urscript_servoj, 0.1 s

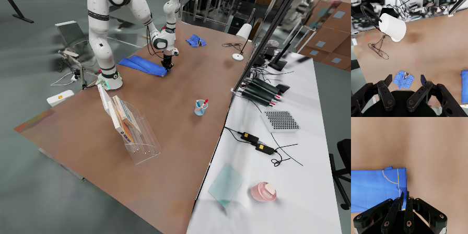R joints 59 17 -8 -135 7 151 -43, 324 -139 54, 0 0 -100, 100 -3 0, 12. L joints -2 8 -1 -79 3 87 9, 594 518 485, 1 5 -100, -21 -98 -5, 85. Camera 857 -1154 869, -20 55 -81, 89 45 9
servoj([1.0257, 0.2940, -0.1346, -2.3631, 0.1222, 2.6401, -0.7419]) # right
rq_move(219) # right
servoj([-0.0403, 0.1455, -0.0246, -1.3767, 0.0564, 1.5200, 0.1486]) # left
rq_move(0) # left

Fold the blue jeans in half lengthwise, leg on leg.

servoj([0.9749, 0.3909, -0.1279, -2.2814, 0.1525, 2.6549, -0.8162]) # right
rq_move(254) # right
